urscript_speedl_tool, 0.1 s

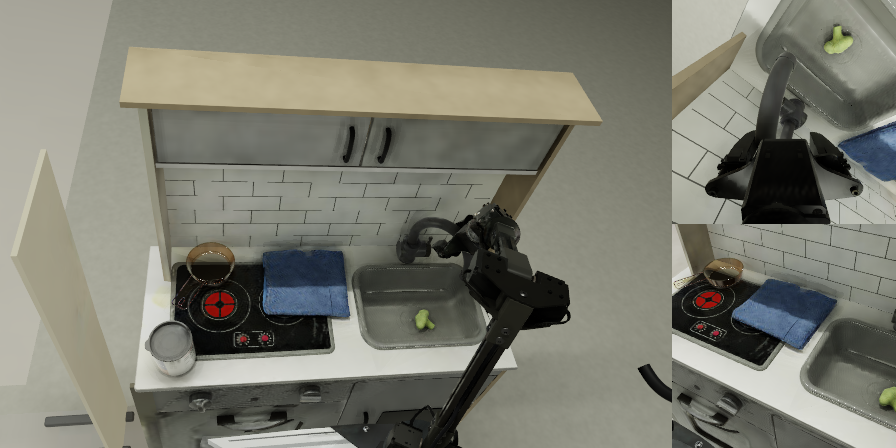R 319 742 608, -12 88 46, -69 26 -67, 55. Camera 887, 12 76 63, 99 -15 0

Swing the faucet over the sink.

speedl(in_tool([-0.034, 0.069, -0.013, -0.05, 0.13, 0.74]), a=5)
rq_move(1)
